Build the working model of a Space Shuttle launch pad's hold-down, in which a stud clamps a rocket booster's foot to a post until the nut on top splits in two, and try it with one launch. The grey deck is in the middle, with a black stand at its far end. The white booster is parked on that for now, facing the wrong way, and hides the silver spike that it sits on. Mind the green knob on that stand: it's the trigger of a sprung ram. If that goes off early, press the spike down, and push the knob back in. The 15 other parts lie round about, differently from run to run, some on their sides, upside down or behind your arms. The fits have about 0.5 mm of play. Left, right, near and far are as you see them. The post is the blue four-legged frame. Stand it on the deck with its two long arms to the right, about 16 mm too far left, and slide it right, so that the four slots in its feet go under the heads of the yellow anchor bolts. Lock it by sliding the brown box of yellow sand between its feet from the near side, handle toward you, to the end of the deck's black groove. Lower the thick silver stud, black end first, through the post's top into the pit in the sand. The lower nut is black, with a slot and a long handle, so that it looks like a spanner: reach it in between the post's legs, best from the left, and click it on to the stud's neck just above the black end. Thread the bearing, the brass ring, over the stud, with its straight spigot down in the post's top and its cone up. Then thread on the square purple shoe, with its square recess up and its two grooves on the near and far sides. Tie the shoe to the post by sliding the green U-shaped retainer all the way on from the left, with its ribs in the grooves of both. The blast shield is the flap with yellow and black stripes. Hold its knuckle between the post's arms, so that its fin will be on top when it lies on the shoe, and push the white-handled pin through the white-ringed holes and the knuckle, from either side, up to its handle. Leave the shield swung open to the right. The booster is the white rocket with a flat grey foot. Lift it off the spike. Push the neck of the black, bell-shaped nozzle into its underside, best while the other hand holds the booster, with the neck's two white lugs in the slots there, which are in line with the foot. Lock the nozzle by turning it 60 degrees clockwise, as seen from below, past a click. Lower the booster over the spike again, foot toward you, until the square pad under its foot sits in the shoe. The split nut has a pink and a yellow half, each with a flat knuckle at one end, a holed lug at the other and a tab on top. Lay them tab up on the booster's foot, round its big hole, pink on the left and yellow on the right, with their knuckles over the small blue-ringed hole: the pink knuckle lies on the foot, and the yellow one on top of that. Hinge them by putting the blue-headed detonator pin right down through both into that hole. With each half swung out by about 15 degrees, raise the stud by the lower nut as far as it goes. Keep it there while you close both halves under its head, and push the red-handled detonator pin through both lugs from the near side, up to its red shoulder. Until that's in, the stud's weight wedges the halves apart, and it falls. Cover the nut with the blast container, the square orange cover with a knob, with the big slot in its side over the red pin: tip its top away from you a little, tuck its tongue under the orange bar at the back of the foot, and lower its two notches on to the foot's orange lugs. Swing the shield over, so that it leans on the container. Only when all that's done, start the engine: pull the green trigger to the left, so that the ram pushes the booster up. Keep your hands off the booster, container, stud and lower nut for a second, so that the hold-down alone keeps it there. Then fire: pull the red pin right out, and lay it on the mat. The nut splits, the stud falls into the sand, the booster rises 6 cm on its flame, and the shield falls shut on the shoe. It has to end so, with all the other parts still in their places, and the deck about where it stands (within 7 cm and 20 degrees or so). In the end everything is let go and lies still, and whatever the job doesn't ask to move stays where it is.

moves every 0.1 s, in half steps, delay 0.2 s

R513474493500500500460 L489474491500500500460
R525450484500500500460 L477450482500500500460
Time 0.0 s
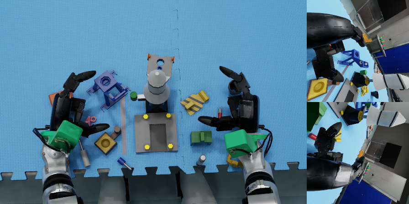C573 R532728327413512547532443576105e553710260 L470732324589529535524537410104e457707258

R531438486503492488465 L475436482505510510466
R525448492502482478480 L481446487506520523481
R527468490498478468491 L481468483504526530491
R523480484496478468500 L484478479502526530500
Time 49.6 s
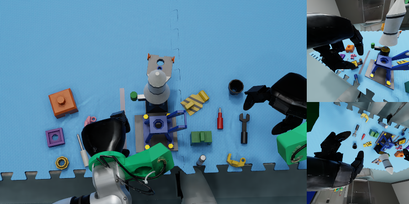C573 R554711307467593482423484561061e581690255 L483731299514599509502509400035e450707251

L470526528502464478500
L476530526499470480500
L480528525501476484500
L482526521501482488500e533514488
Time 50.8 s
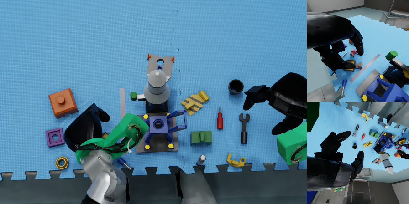C573 R554711307467593482423484561061e581690255 L474743309532593517542503409035e463716243

L514504499
L514500499
L512498499502506502500
L512496497502506502500
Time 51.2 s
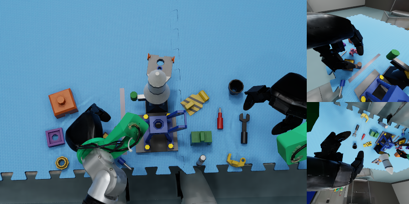C573 R554711307467593482423484561061e581690255 L474745309532593518543502410035e464716243

L514494499504506502500
L514494499504506502500
L514494499504506502500
L512494499502506502500
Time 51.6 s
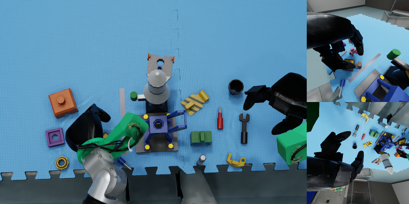C573 R554711307467593482423484561061e581690255 L474745309532593517543502410035e464716243

L514494497502506500500
L510494499
L508494499
L508496499
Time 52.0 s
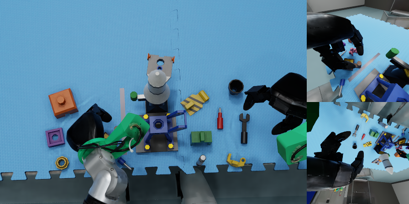C573 R554711307467593482423484561061e581690255 L474745309532593517543502410035e464716243

L508496499
L508496499
L508496499
L508496499
L506496498
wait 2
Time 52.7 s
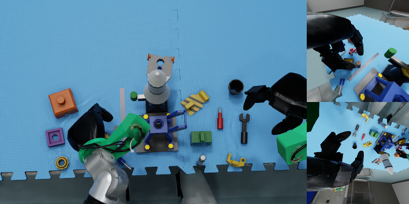C573 R554711307467593482423484561061e581690255 L475744309532593518542503409035e464716243

hold
hold
L502512500
L504520502498500500500
L504524502496500500500
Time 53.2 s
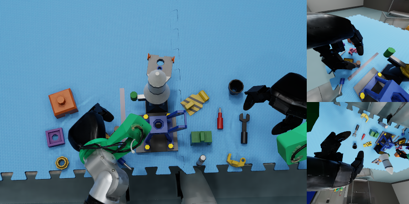C573 R554711307467593482423484561061e581690255 L475744309532593518541503409035e465716243

L506522502
L506518502496500498500
L506510504
L508510505
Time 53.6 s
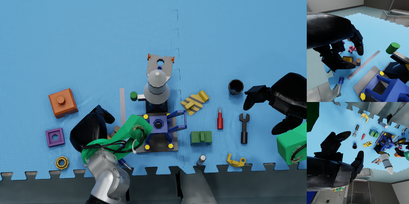C573 R554711307467593482423484561061e581690255 L476748309531594516541502409035e466717243

L508512505
L508514505
L506508504
L504504502
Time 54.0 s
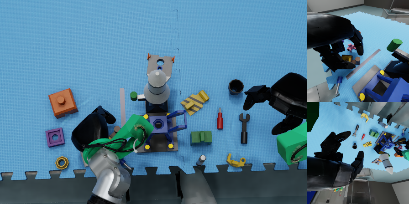C573 R554711307467593482423484561061e581690255 L476750309531594515542501409035e467717243

L504500502
L504498502
L504500502
L504500502
L504500502
L504498502
L504500502
L504500502
L504498502
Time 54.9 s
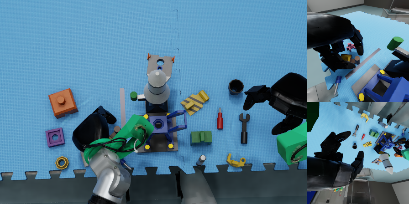C573 R554711307467593482423484561061e581690255 L476751310532594515541501409035e467717243

hold
hold
L504498502
L506500500
L504500500
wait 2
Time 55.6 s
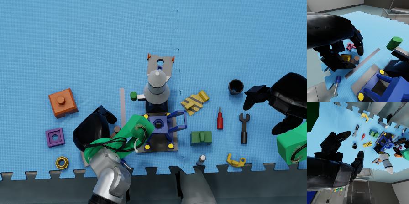C573 R554711307467593482423484561061e581690255 L477751310532594515541501409035e467717243

hold
L502500500500500498467
L502500500500500498467
L502500500500500498480
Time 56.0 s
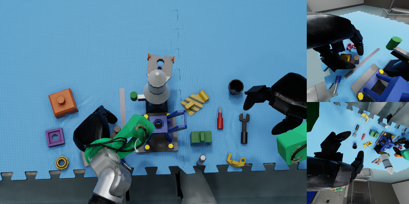C573 R554711307467593482423484561061e581690255 L477751310532593515541501409029e467717243

L500500500500500498490
L500500500500500500490
L500500500500500500490
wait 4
L500486500
L500470500
L502458500
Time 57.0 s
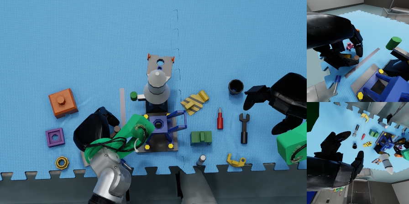C573 R554711307467593482423484561061e581690255 L477751310533593515541500409015e467717243

L498454502
L498470500
L496484500
L498494500
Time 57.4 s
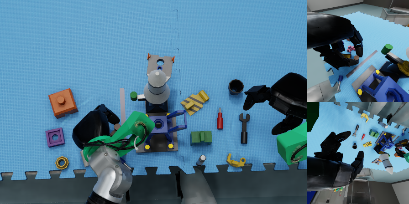C573 R554711307467593482423484561061e581690255 L478745310534593515541499409015e466716245

L496496502
L496498502
L496496502
L496496502
